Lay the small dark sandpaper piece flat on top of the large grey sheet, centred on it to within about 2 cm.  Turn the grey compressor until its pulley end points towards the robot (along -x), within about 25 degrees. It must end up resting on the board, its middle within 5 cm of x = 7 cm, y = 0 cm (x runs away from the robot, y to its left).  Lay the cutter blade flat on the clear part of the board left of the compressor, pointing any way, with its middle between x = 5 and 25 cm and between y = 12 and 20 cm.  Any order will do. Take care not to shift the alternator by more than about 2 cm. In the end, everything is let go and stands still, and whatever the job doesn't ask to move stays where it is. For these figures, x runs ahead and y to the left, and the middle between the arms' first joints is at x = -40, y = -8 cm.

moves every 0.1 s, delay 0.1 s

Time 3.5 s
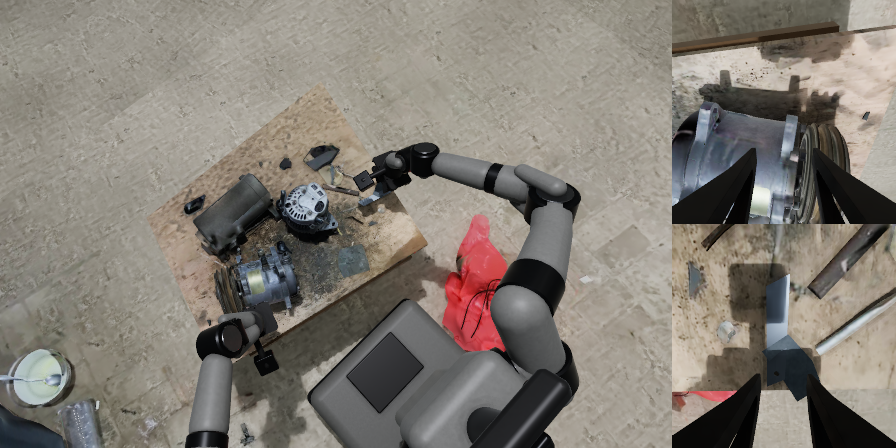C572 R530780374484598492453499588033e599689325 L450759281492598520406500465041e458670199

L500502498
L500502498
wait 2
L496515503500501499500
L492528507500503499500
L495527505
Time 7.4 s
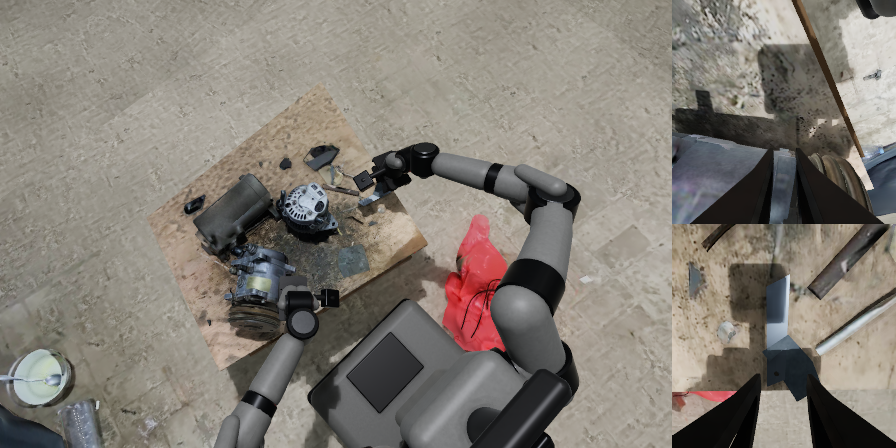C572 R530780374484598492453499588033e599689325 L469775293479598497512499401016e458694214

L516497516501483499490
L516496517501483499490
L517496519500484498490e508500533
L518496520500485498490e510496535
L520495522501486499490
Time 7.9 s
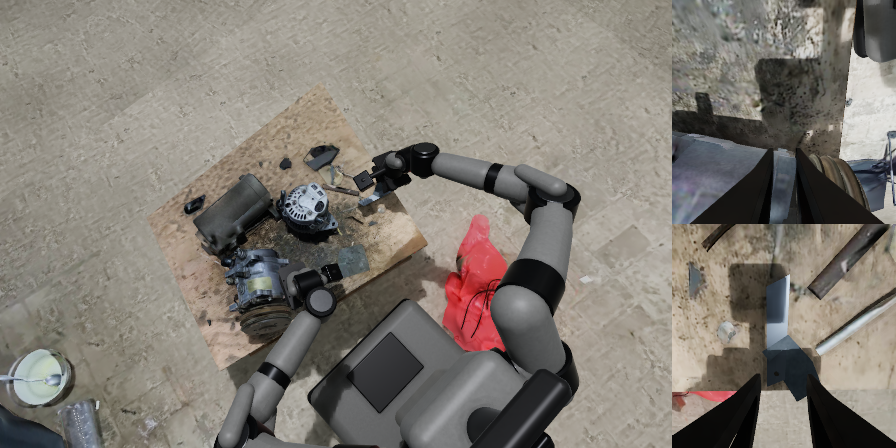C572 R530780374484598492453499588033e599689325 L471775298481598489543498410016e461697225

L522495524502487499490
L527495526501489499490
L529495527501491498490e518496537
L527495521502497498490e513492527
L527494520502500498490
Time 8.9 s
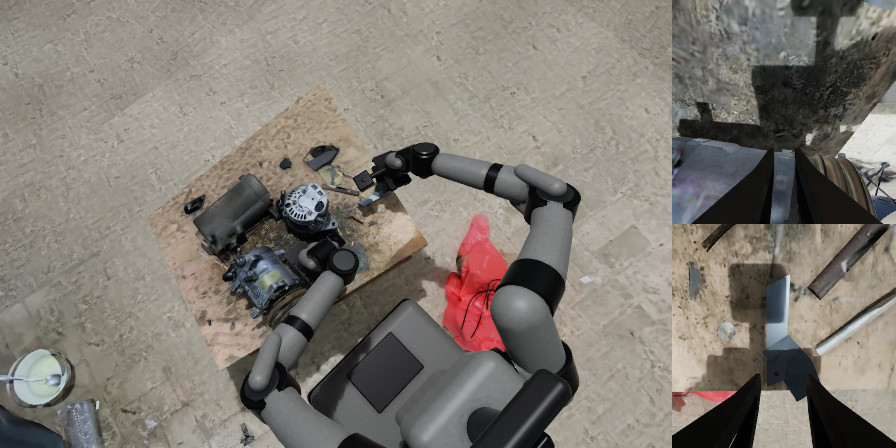C572 R530780374484598492453499588033e599689325 L477776309482597483570500428015e471696245

L525494517502502497490e510492515
L527495516502504497490
L526495516502504497490
L526496517502504496490
L525495516502505497524
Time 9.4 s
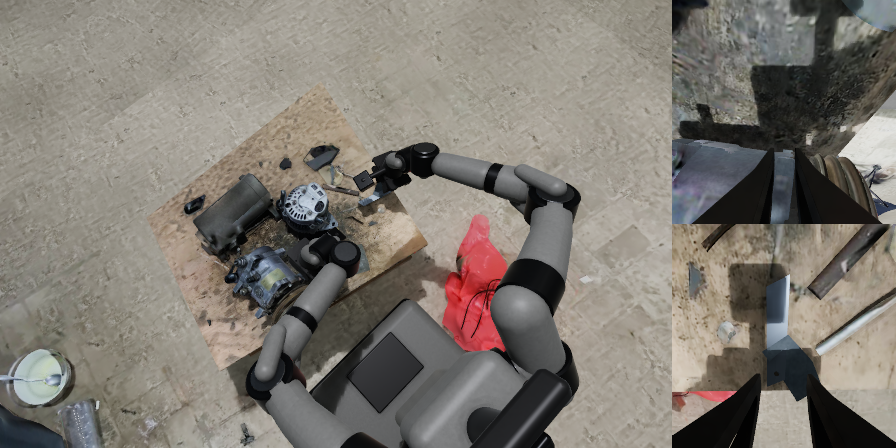C572 R530780374484598492453499588033e599689325 L479776311483597483572500431016e473695248

L524493515502505497524
L521494512502505497519
L503499502
L495501498
L497501499
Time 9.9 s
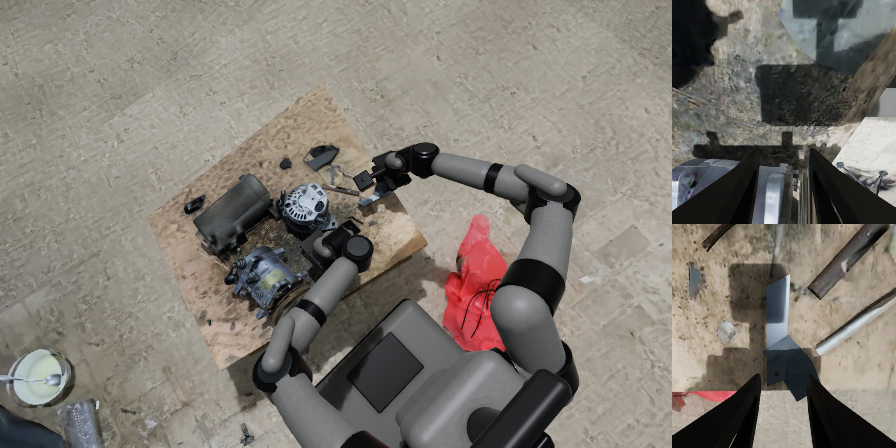C572 R530780374484598492453499588033e598689325 L486774316485598486568500427037e475695250

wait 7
R500502499
R500504499500501499500
R499506498
R499506498
R501507499
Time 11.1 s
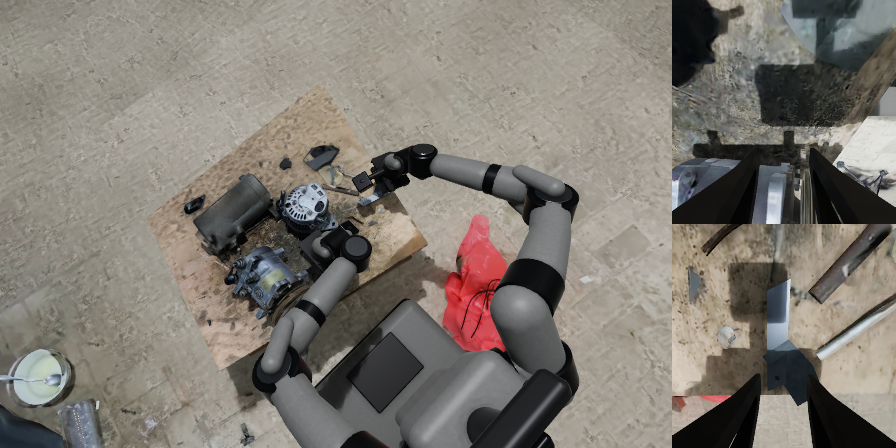C572 R529781373484598492453500588033e598690325 L486774316485598486568500427037e475695250

R502507500501502499500
R501507499
R501505500
R501506499
R501507499501501499500
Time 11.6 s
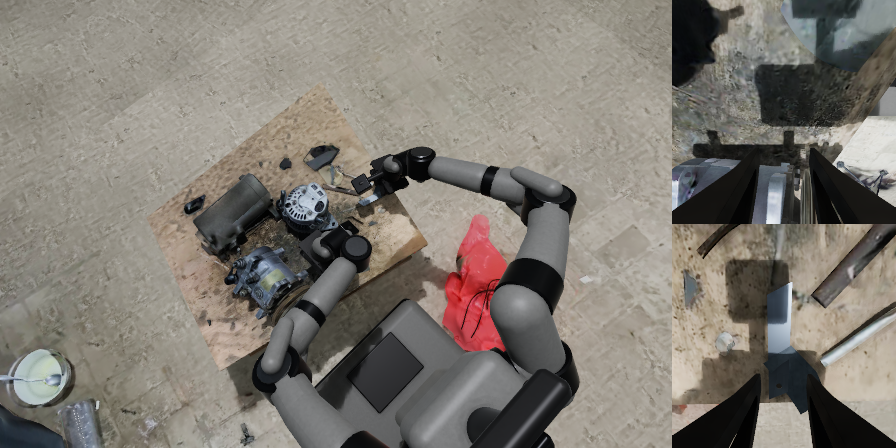C572 R529783373485599493454499589033e597691325 L486774316485598486568500427037e475695250

R502508499
R502507499500502499500
R502507500
R502507501
R503506501
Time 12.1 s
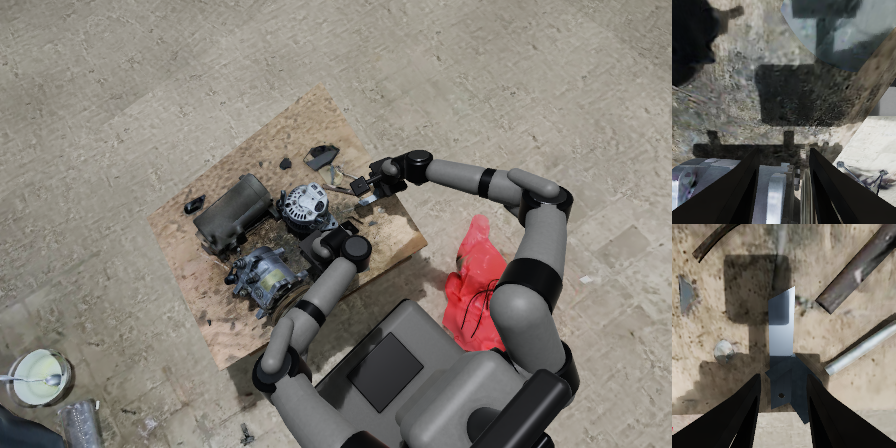C572 R529786372485599493455500589033e597692325 L486774316485598486568500427037e475695250

R503506502
R502506502
R502506502
R501505502
R502505502
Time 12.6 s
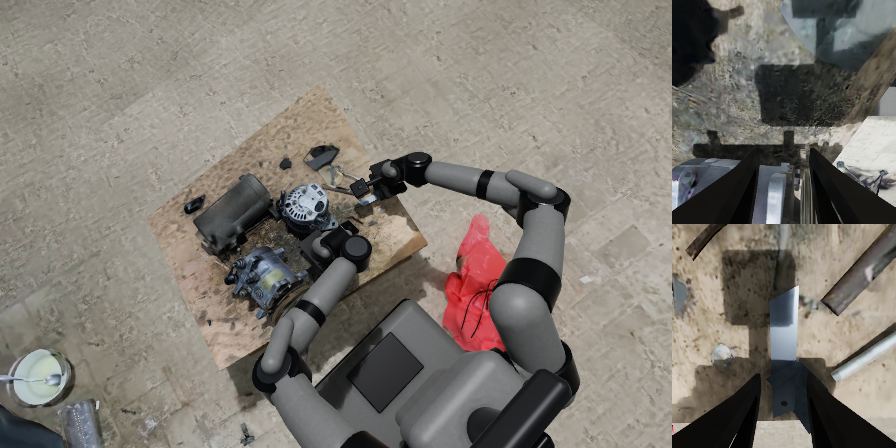C572 R529788371486599492456501590033e596694325 L486774316485598486568500427037e475695250

R502505502
R501505502
R502505501
R500500500
R500500500
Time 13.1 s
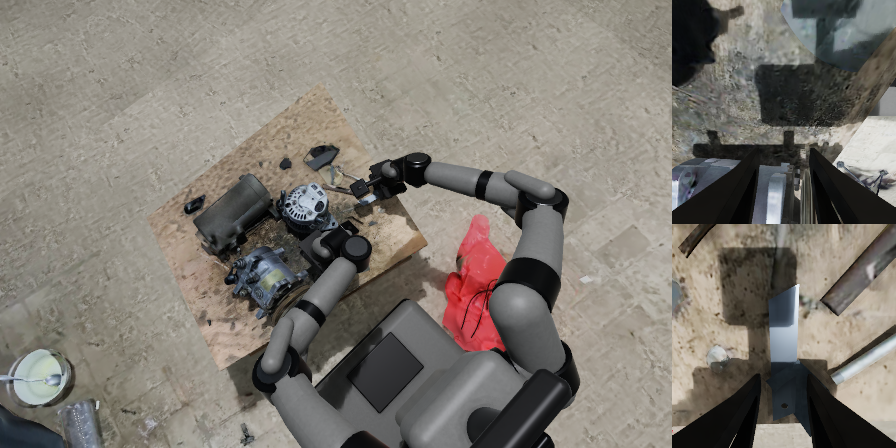C572 R529788372486599493456500590033e596694325 L486774316485598486568500427037e475695250

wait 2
R500501501
R500502501
R499501501500500500495
R500501500500500500495
R501501500500500500492
R501501500500500500492
R501501500500500500492
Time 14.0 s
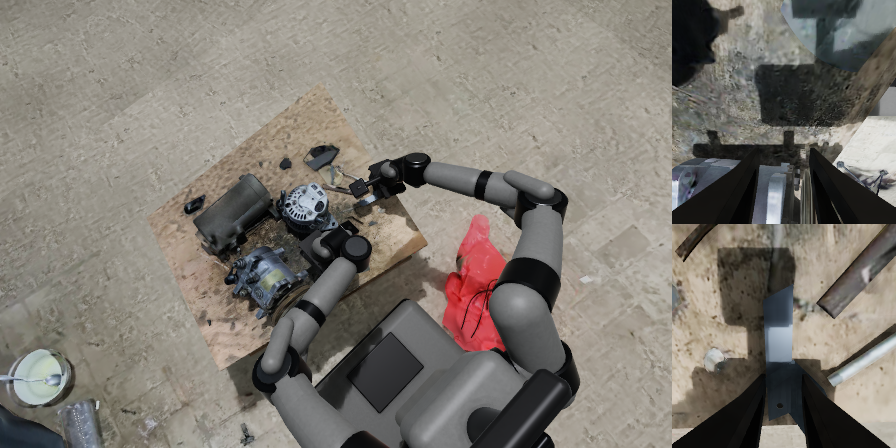C572 R528788372485599493456500590022e596694325 L486774316485598486568500427037e475695250

R502501500500500500492
R501501500500500500492
R501501500500500500493
R501501500500500500494
R501501500499500500495
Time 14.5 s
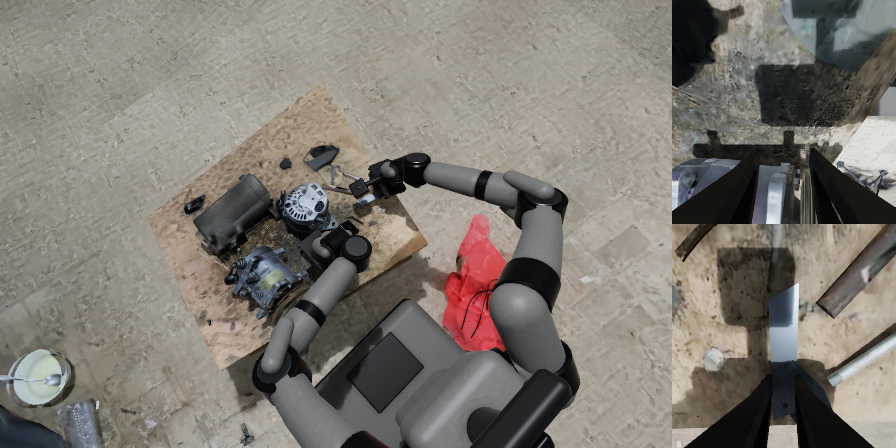C572 R528788372485599493456499590016e596694325 L486774316485598486568500427037e475695250

R501501500499500500506
R501498499
R501495499
R500489498
R500484498
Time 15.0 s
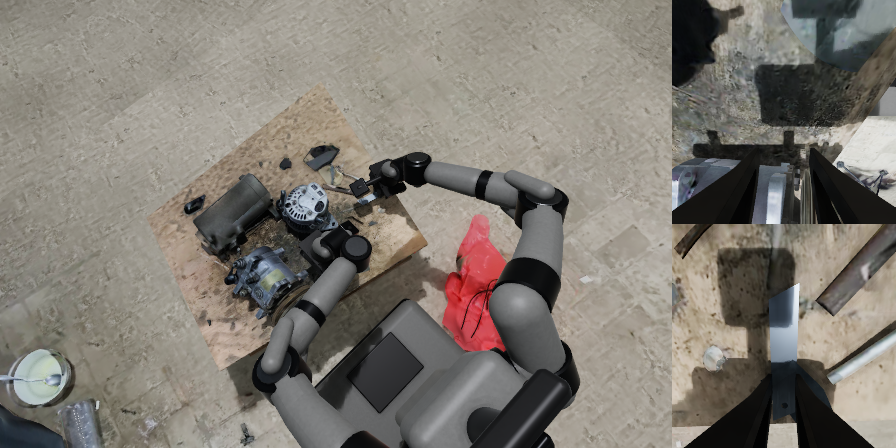C572 R530788372486599493456500590016e596694325 L486774316485598486568500427037e475695250

R497487497
R495490501
R497495500
R498496499
R498496499
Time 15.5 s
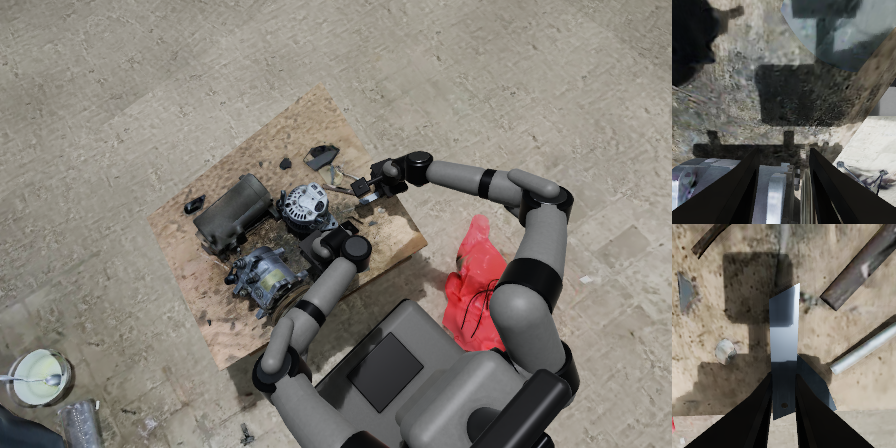C572 R530786371486599493456500590016e597692325 L486774316485598486568500427037e475695250

R498496499
R498497499
R498498500
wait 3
L506487494
L512474489501500499500
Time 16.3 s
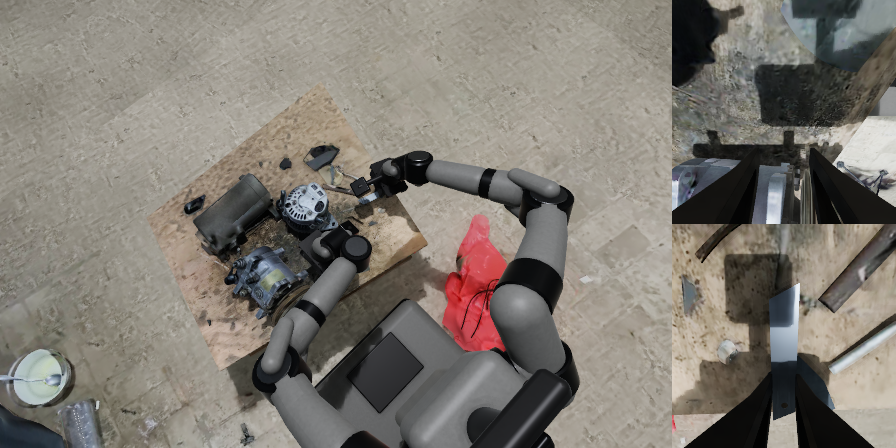C572 R529785371486599493456500590016e598691325 L486773315486598486568499427037e473694249

L511473490
R503479493501499500500 L501472481501500499500
R506459485502498500500 L495468468501499498500
R500448481503498501500 L487465460
R496451480504499500500 L481467458501499499500e478467458
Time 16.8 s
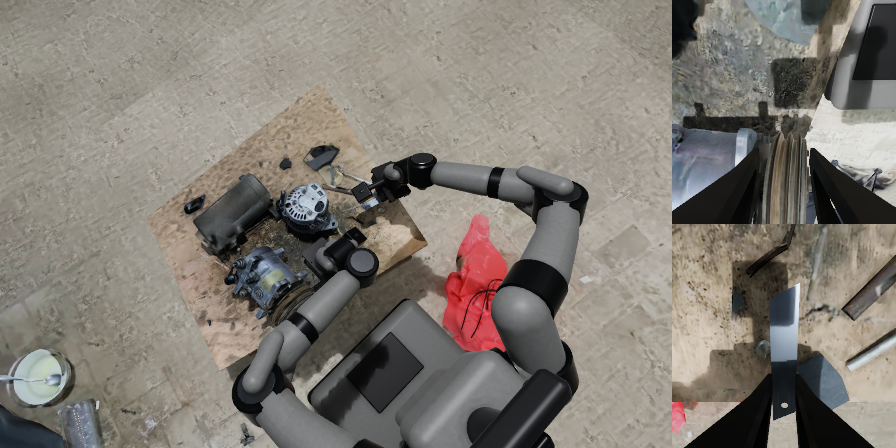C572 R529770363486599493454500589016e602683324 L488756301490599488567498426037e466684238

R487467475503498501500 L480476462
R481482473502498501500 L478483471503499501500
R481487475501498500500 L482488473
R485492481 L489492481
R482489482502498502500 L486496481502500500500
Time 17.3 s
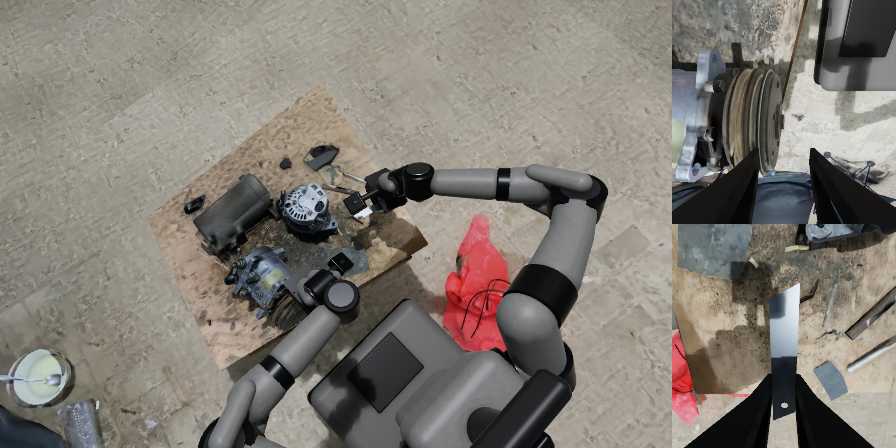C572 R522762351487599495451498587016e602677324 L480749286491599490568498427037e459676220

R481488478 L484497477
R477487471 L480499471502499499500
R481490481501498501500 L485503478
R483491483 L487503478e501490474
R482490478502498500500 L487502477502501499500e503486469
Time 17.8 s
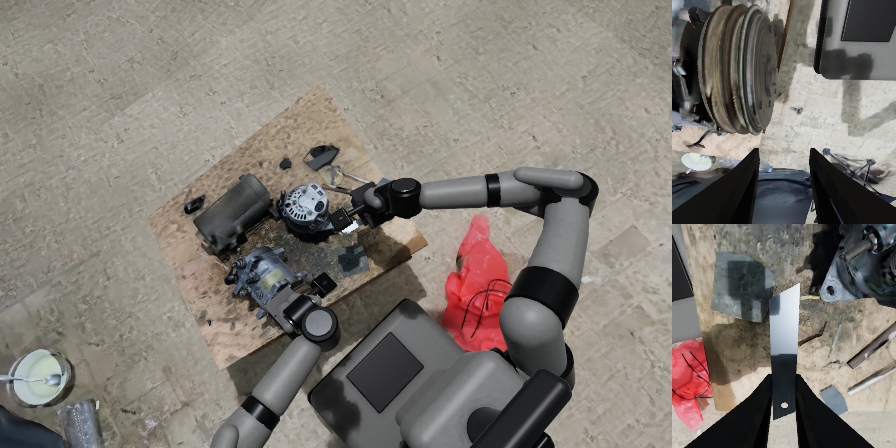C572 R515757341487599496451497587016e598677325 L474749277493599492568499427037e458672206

R476487471502497502500 L482501470
R480489479501497502500 L484500478
R483491482 L489502479501500500500
R482490479501499500500 L489503476
R476488470501497501500 L483504468501499499500
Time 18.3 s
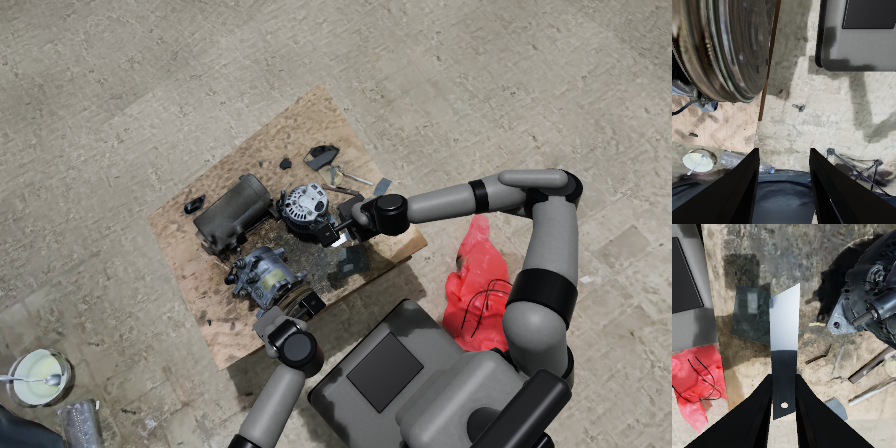C572 R505752328487599497449496586016e591679326 L465748264493600495567501426037e461666191

R481490478501498502500 L487505476e512483478
R480492481501498502500 L490504477e514481480
R478492480 L485499478502501499500
R471489474502498502500 L478497472
R479493482 L484500478
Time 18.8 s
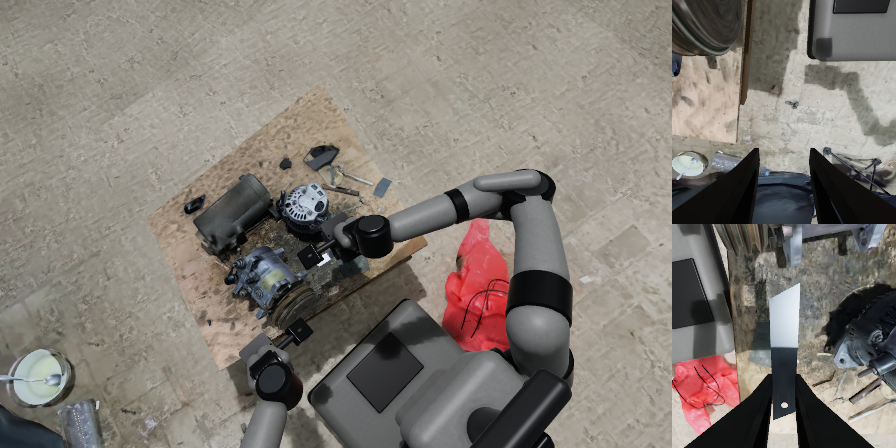C572 R496748317486599497446494584016e581681327 L459751252498600496568499427037e467660179

R479495484501498501500e476498498 L486502479
R476497484e470498497 L485502477502501500500
R468493479502498501500 L480502469e522485480
R476494484502498502500 L484502477e516488488
R477498486 L486498482502500500500
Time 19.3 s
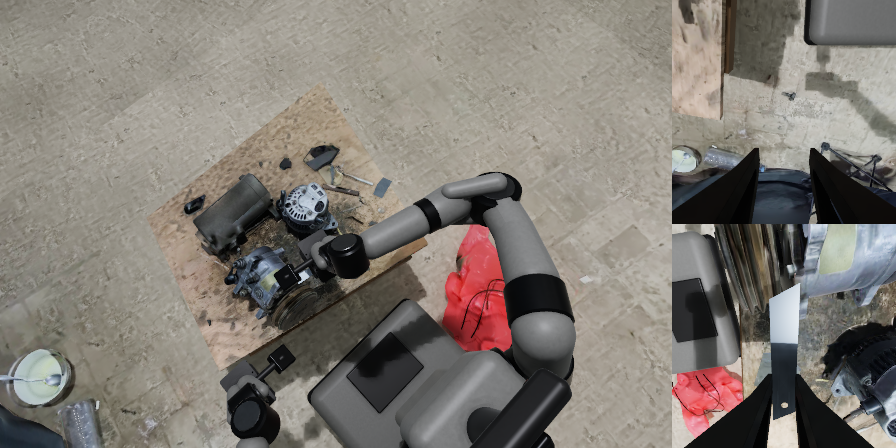C572 R484745307485599498444493582016e565682325 L452752239499600496568498427037e476654169

R473500486502500500500 L484497481503501500500
R466499479501498501500e463500489 L480501469
R475497485 L485501478501498500500
R476498488 L489503480
R471500487501499501500 L485503476
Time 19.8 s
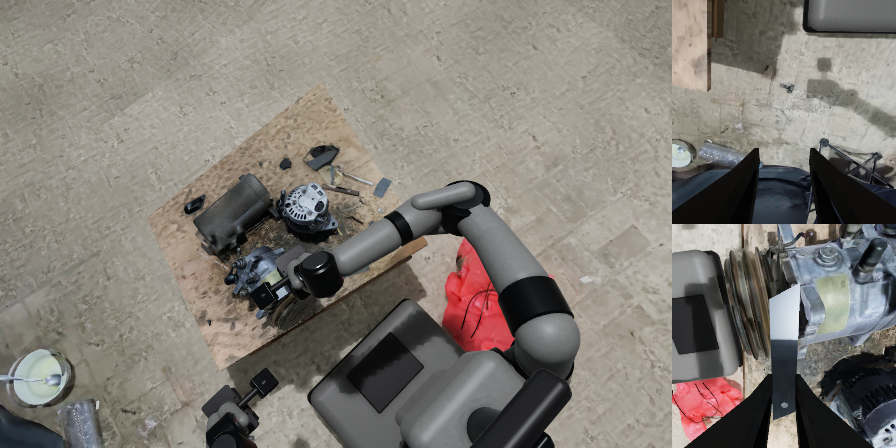C572 R474745300486599499443493582016e553683321 L445752230500600499568500427037e481651164

R465500480502498501500 L482503470501500500500
R475498485501498501500 L486502477
R476499485501498501500e478491486 L496502490
R472500487e474489482 L501502500
R465498481502498502500 L502502502
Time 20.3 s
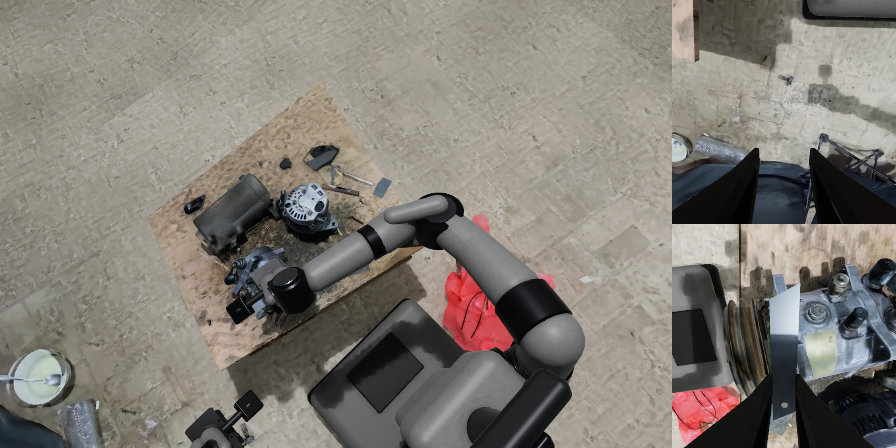C572 R461746293486599501442491581016e541682314 L439752221500600500569500428037e485650161

R474497483501497502500 L502502502
R476500484 L502502502
R471502486501499501500 L502502502
R465501481 L501502501
R476499482500497501500e481488476 L501502501
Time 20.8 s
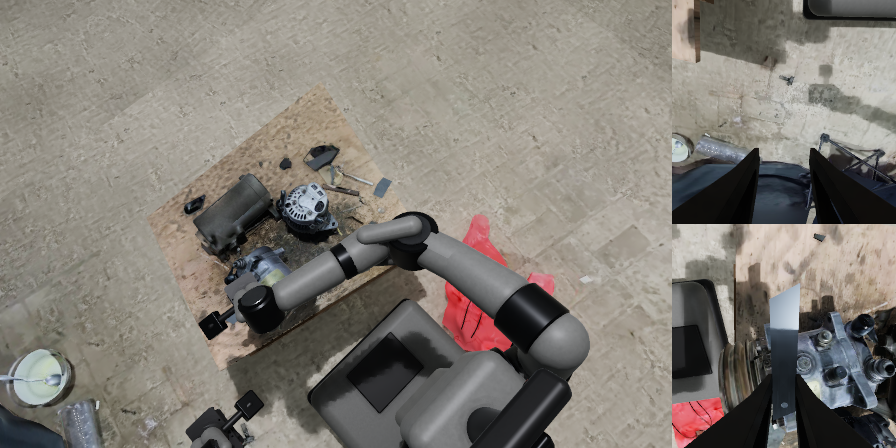C572 R446746283485599501439490579016e528679302 L439752221499600500569501427037e485650162

R478508487501497501500e483492477
R474516493502498501500
R470521489502498502500
R481515486
R487520490
